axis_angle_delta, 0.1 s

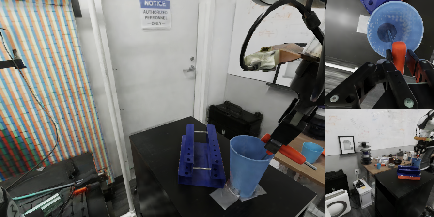R 536 -169 165, -7 26 -96, 96 27 0, 27. Camera 219 -297 373, 42 81 -42, 88 -48 -4

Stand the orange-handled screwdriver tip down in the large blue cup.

position: -0.2 0.0 0.4; rotation: 0.45 0.89 0.05 0.1; gripper: 4.4
